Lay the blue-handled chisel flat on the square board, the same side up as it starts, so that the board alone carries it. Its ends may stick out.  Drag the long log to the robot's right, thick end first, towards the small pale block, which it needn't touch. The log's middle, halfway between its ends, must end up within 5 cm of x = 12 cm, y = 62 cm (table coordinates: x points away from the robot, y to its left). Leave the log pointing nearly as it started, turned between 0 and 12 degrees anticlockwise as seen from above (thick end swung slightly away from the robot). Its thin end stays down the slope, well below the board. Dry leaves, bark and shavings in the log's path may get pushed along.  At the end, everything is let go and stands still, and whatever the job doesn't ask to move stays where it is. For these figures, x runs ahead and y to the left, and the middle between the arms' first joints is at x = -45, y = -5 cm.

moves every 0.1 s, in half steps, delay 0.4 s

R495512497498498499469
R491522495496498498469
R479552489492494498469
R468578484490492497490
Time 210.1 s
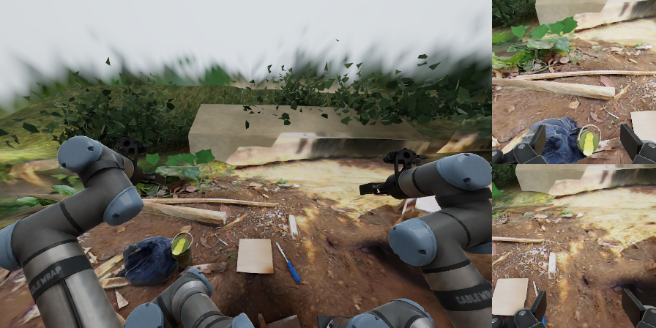C546 R610643356501588547600499499088 L415645362502589546600500495088

R452616475484488496482
R439644471479484496500
R428668465478482495500
R424682461476480494500
R420690459474480493500
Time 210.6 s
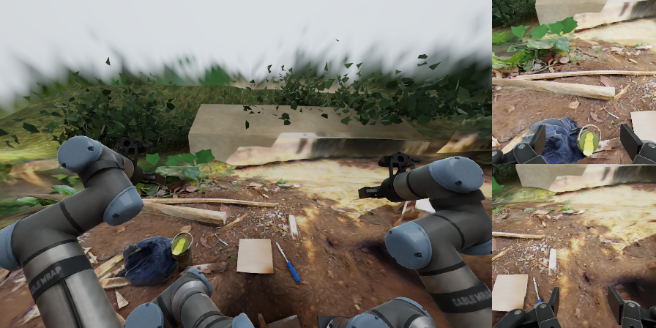C546 R607650354501590544600498502057 L415645362502589546600500495088

R418696458474478493500
R418696458471478494500
R417698455471478494500
R417698455471478494500
R417698455471478494500
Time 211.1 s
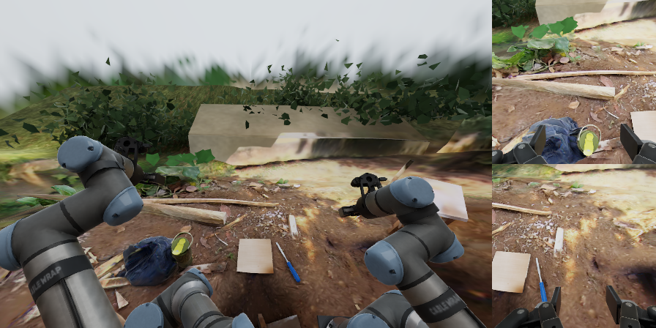C546 R596676349500595533599496512057 L415645362502589546600500495088

R417698455472478493500
R420698454472478493500
R420698454474480493500
R420696454474480493500
R425686457476482494500
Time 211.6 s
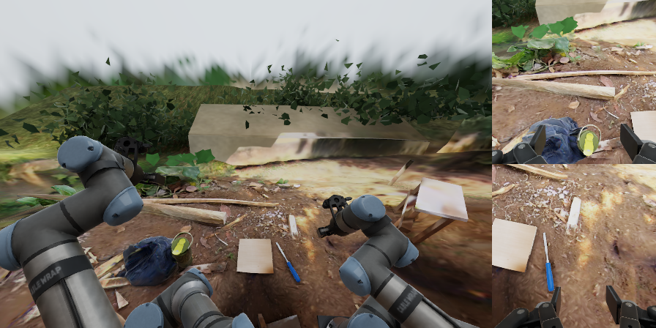C546 R583706343500598518597496524057 L415645362502589546600500495088

R429676459479484496500
R440652464486488497500
R448630469490492497500
R461600475494496499500
R472574481
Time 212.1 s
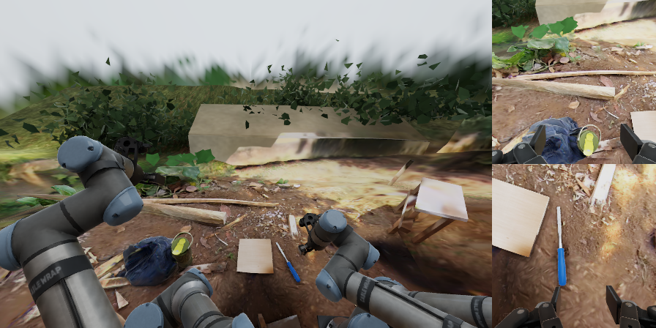C546 R571735337502600505594497534057 L415645362502589546600500495088

R481548488
R488528492
R494516495
R496508498
R498504499
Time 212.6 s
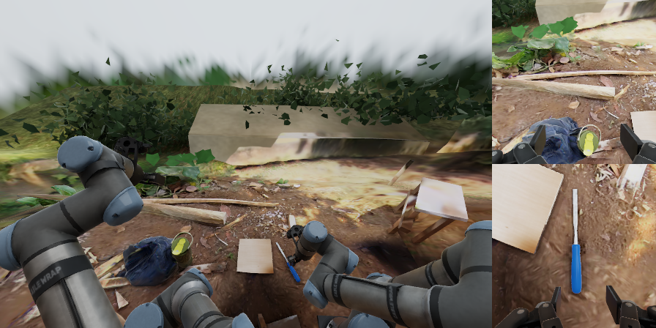C546 R564752333503600501593497537057 L415645362502589546600500495088

hold
hold
hold
R500512500
R500522500
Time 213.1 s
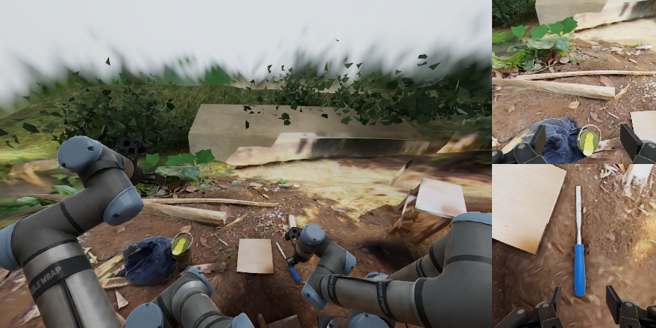C546 R563754333503600501593497537057 L415645362502589546600500495088

R500552500
R502578501
R502600501
R504614500
R504612500
R506606501
R504592500
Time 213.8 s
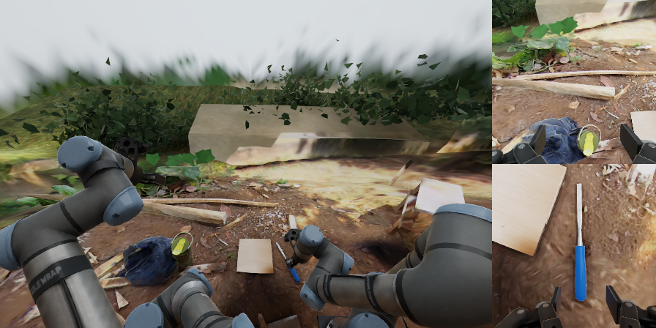C546 R563761333502600500593498538057 L415645362502589546600500495088

R504578500
R504560500
R503544499
R502528501
R502516501
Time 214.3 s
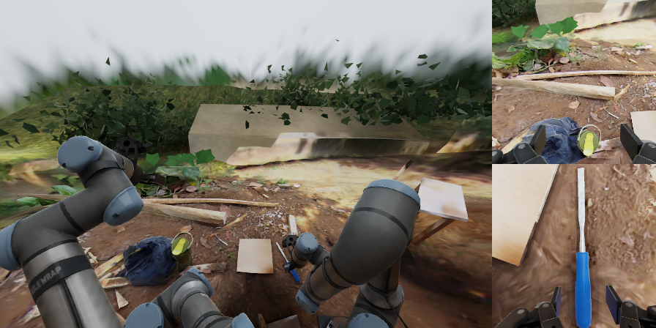C546 R563776333503600500593497538057 L415645362502589546600500495088

R499508502
R499504502
hold
hold
hold
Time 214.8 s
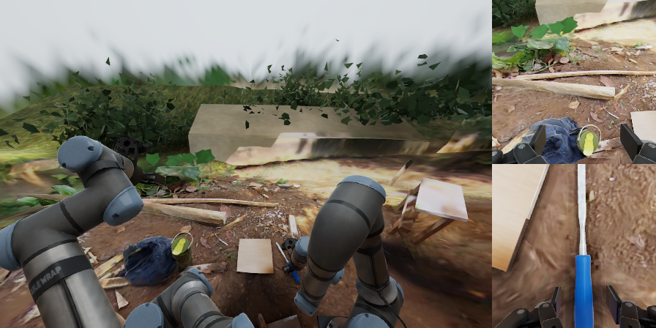C546 R564782333503600500593497538057 L415645362502589546600500495088

R499500502501500498460
R499500502501500498460
R499498502501500498460
hold
R500498500502500501460
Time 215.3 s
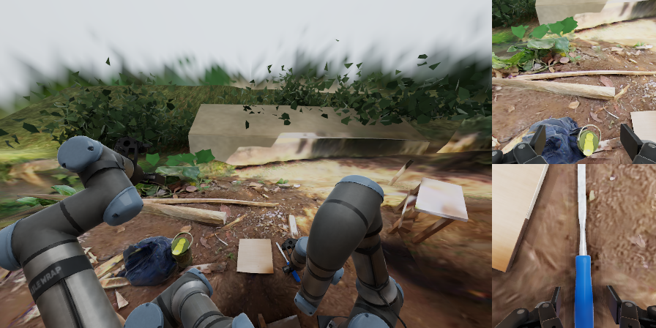C546 R564782333503600500593497538057 L415645362502589546600500495088

R500498500502500501471
R500488500502500501480
R503480499500500500480
R498454499500500500480
R496432500
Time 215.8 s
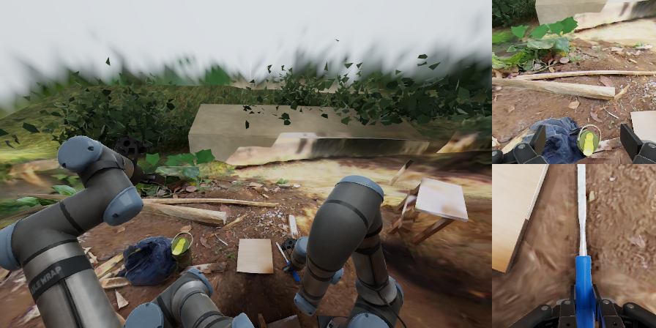C546 R564782333503600501593497537021 L415645362502589546600500495088

R467416503
R441406506504500502490
R402424510505500503490
R374446514508500506490
R355468515508502506490
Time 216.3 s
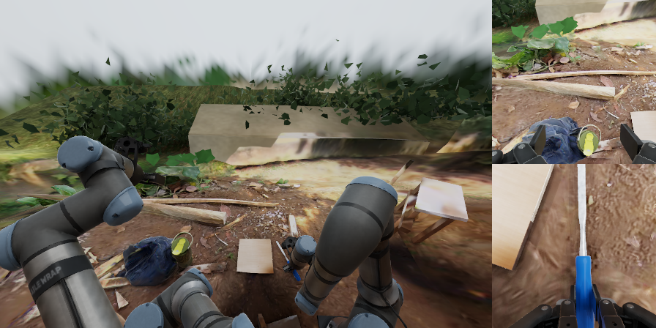C546 R563776333503600501593497537021 L415645362502589546600500495088

R343482516510502507490
R341498515510502507490
R341510515510500507490
R368532511507500504490
R393548510507500504490
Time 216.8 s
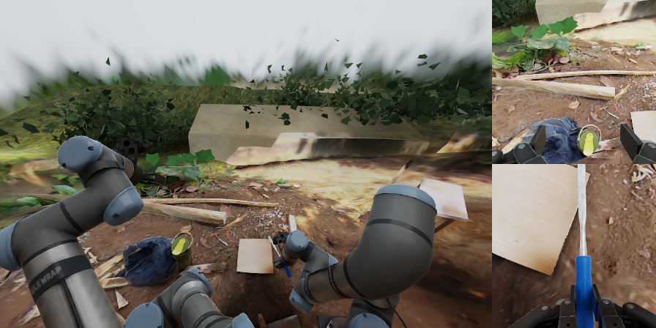C546 R546767335500600504593498537021 L415645362502589546600500495088

R429552506
R455550504
R477536502
R488524501
R495512502
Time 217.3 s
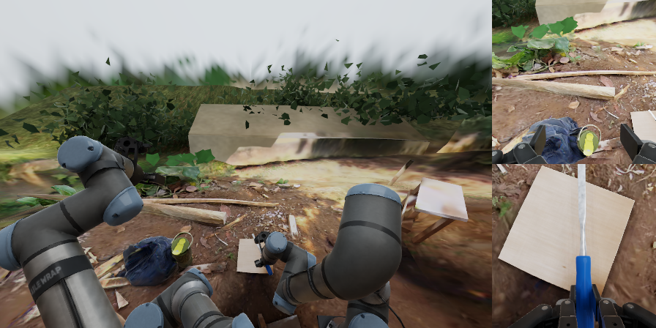C546 R526771337498600508593499537021 L415645362502589546600500495088

R497506501
hold
hold
hold
hold
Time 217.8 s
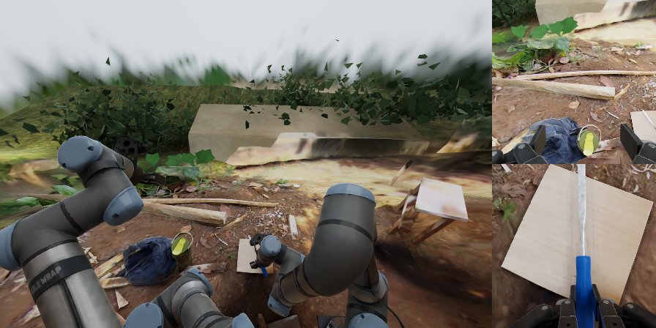C546 R524775337497600509593499537021 L415645362502589546600500495088

R500506500
R500514500
R500522500
R500528500
R500530500
R500530500
R502526501
R502522501
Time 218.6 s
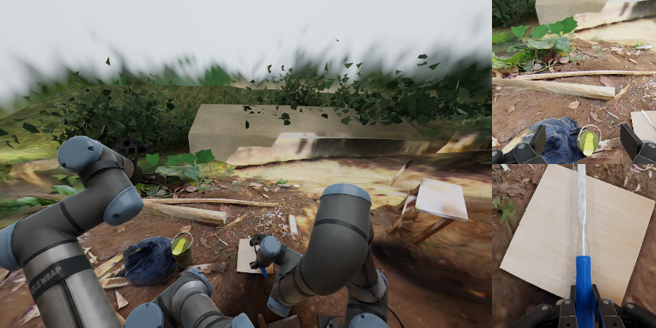C546 R523777337497600509593499537021 L415645362502589546600500495088

R502516501
R500512500
R500508500
R500504500
hold
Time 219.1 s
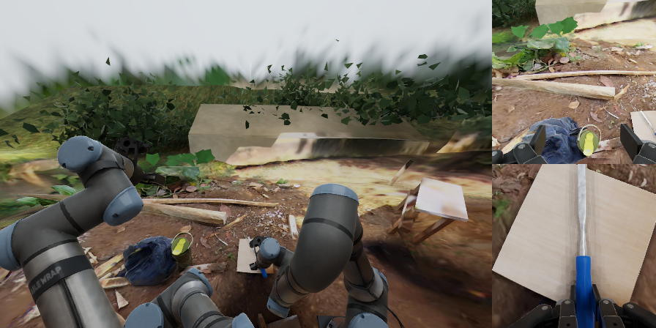C546 R523781337497600509593499537021 L415645362502589546600500495088

hold
hold
R500500500497500501530
R500500500497500501530
R500500500497500501530
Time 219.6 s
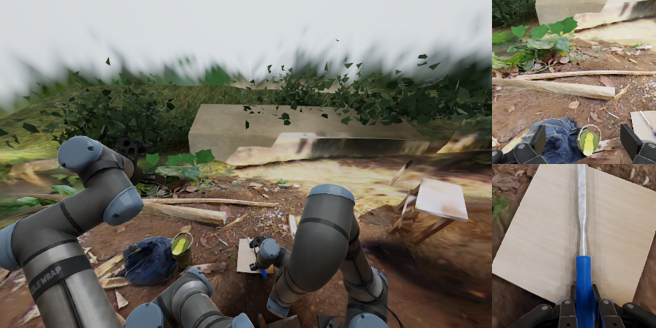C546 R523782337497600509593499537021 L415645362502589546600500495088

R502500501498500499530
R502486501500500500523
R502474501500500500508
R502440501
R507412499
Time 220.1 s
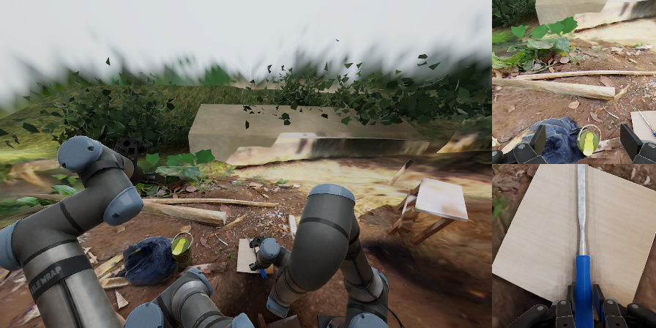C546 R523782337497600509593500537043 L415645362502589546600500495088

R525374495503504499500
R544344493505508498500
R576332488510512498500
R603328483513516497500
R620342481514516498500
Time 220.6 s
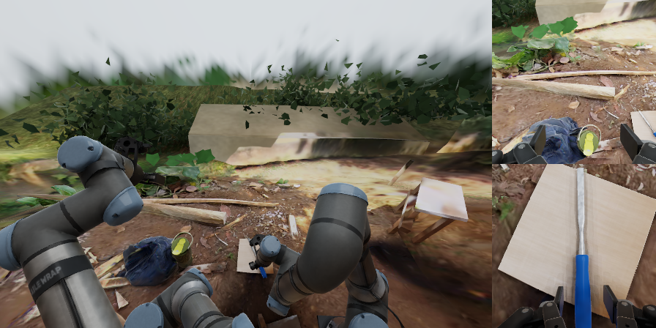C546 R523774338497600509593500537050 L415645362502589546600500495088

R628356478514518498500
R618380480513516497500
R606398483510514498500
R583424487508510497500
R565444488505508498500
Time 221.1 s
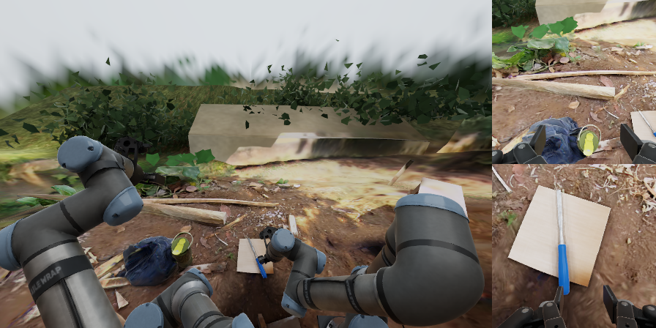C546 R536749336498599514595497530050 L415645362502589546600500495088

R542466492505506498500
R527482496
R515492497
R508496497
R505500498
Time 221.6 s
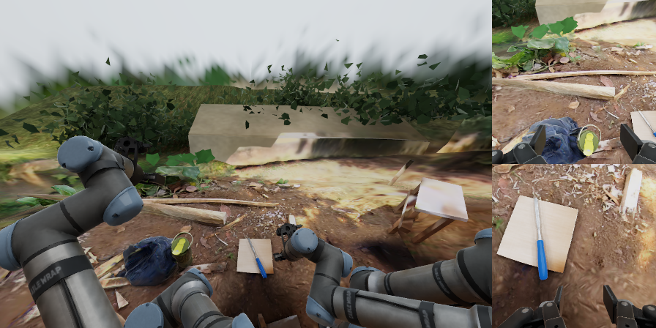C546 R549736334500598519597495524050 L415645362502589546600500495088

hold
hold
hold
L493510505498496499491
L485520512498494499491
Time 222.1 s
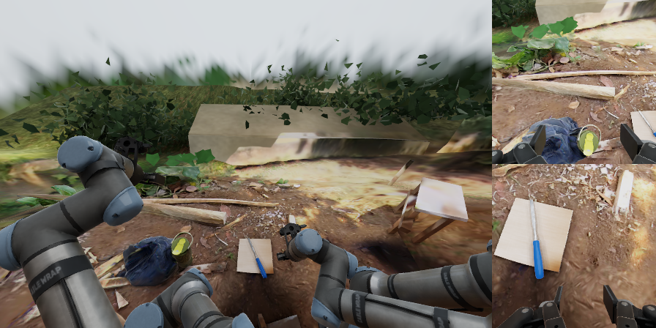C546 R551734333501598520597495523050 L415645362502589546600500495088

L464548526496484495491
L446574540495478493490
L422606559491468491495
L404630572489460487500
L390650583487454486500
L383662588487450486500
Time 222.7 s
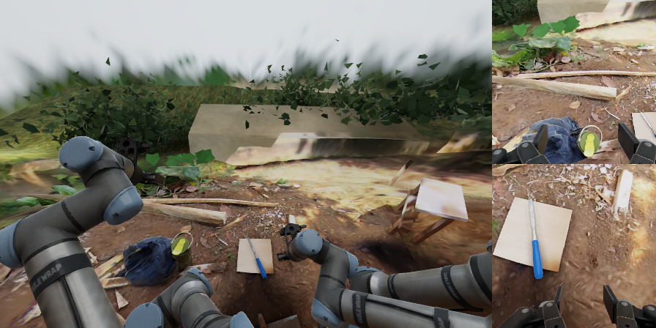C546 R551735333501598520597494523050 L413648364501589545600499499079

L379668591487448486500
L376670592485446486500
L376672592485446486500
L376672592485446486500
L376674592485446486500
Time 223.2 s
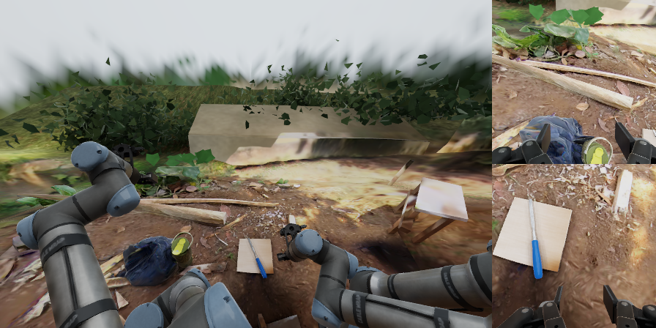C546 R551735333501598520597494523050 L397668375498592540597493522078

L375672593485446486500
L375670595487446486500
L375670595487446486500
L375672595487448486500
L375672595485448486500
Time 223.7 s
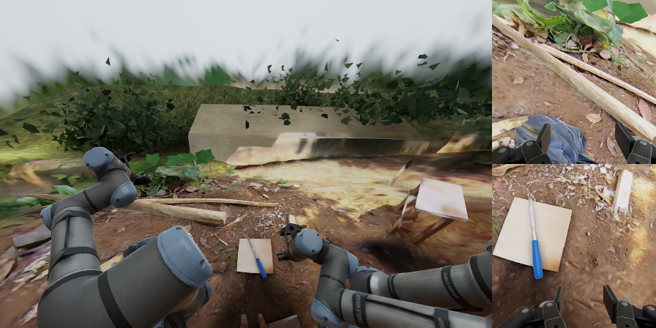C546 R551735333501598520597494523050 L378694389495595531587489549078

L375672595485446486500
L374672592485446486500
L374672592485446486500
L374672592485446486500
L374672592487446486500
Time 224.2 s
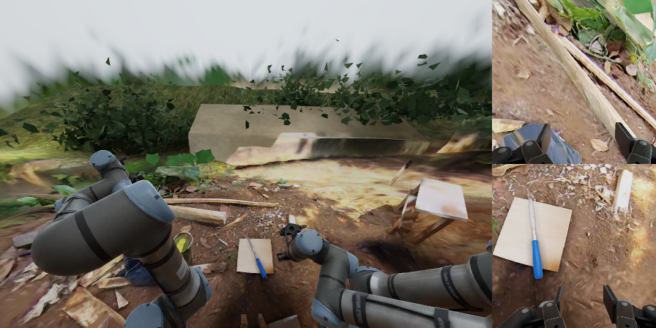C546 R551735333501598520597495523050 L359719404495597522569487571078

L374674592485446486500
L374674592485446486500
L374674592485446486500
L378666588489456487500
L384660584491468491500
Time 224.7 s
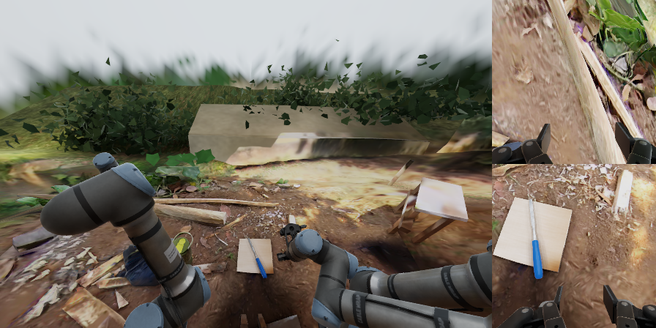C546 R551735333501598520597495523050 L340745418497599514545489589078

L399640574494480495500
L412622562497488496500
L432596548498494499500
L448572536
L468548524
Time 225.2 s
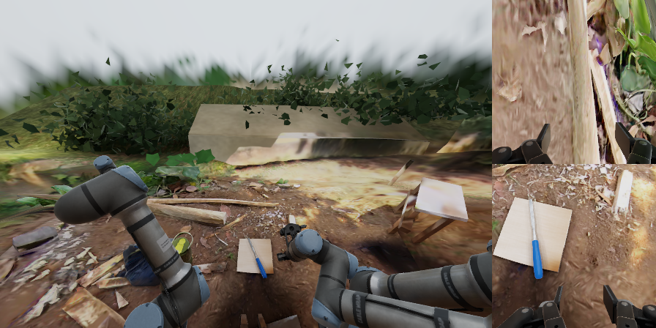C546 R551735333501598520597495523050 L322769432501600507523493597078

L480530512
L488516505
L495510502
L496506500
L498504499
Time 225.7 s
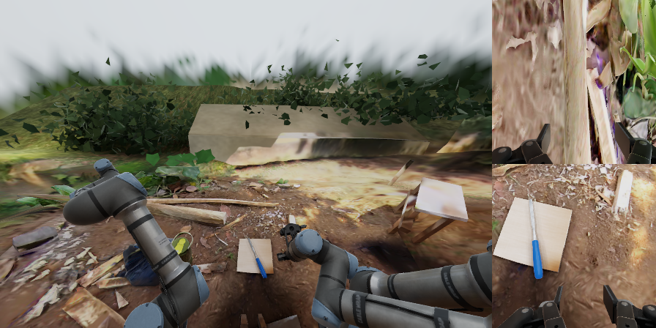C546 R551735333501598520597495523050 L314781438501600507521493598078

hold
hold
hold
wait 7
L500510500
L498522499
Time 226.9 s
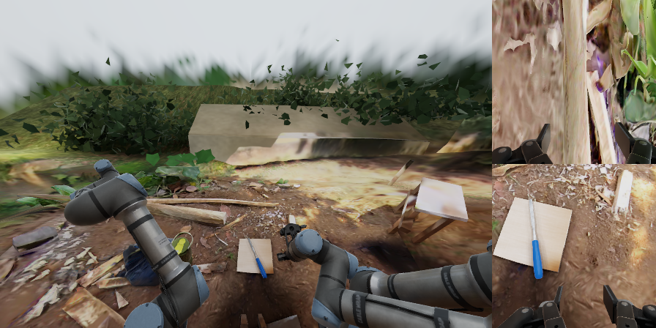C546 R551735333501598520597495523051 L313782438501600507521493598078

L498552499
L496578498
L496600500
L497614501
L498612504
L500608504
L500592504
L502578505
